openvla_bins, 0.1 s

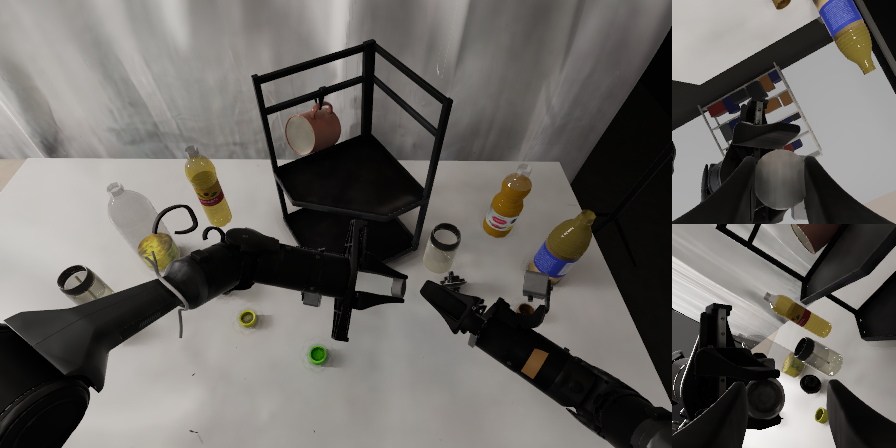R 141 96 536, -73 -48 49, 44 22 87, 46. L 84 90 544, 95 21 24, 17 -97 16, 29. Camera 717, -3 -62 -79

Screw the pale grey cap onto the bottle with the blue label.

137 128 133 131 136 126 121 127 127 127 139 125 135 66
